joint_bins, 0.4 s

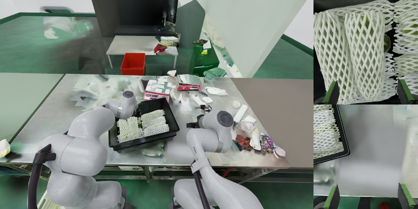R joints -2 -62 -8 -161 -3 126 -6, 352 -310 389, 46 2 -89, 1 -100 -1, 88. L joints 3 0 -16 -131 8 137 -28, 534 146 219, 15 6 -99, 17 -99 -4, 88. Camera -89 -26 1099, 67 -3 -74, -3 -100 2

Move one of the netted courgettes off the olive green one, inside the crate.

128 128 128 128 128 128 128 255 126 158 132 121 168 162 86 255
